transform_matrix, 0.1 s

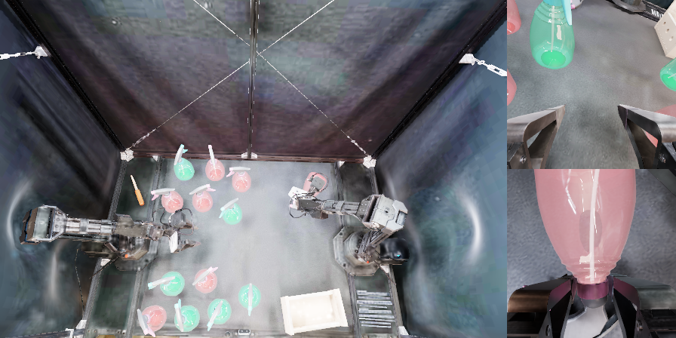R 224 -261 23, 44 -24 -86, -55 -83 -5, 27. L 30 204 87, 6 -81 -58, -93 -26 26, 62. Camera -229 8 1245, 44 -2 -90, 2 -100 3
right matrix: 0.704 -0.554 0.444 0.224 -0.503 -0.830 -0.240 -0.261 0.501 -0.054 -0.863 0.023; gripper: 0.027
left matrix: 0.357 -0.932 0.062 0.030 -0.526 -0.255 -0.811 0.204 0.772 0.257 -0.581 0.087; gripper: 0.062

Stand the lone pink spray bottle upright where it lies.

right matrix: 0.708 -0.554 0.437 0.224 -0.503 -0.831 -0.238 -0.261 0.495 -0.052 -0.868 0.027; gripper: 0.000
left matrix: 0.378 -0.920 0.109 0.040 -0.553 -0.318 -0.770 0.192 0.743 0.231 -0.628 0.100; gripper: 0.052
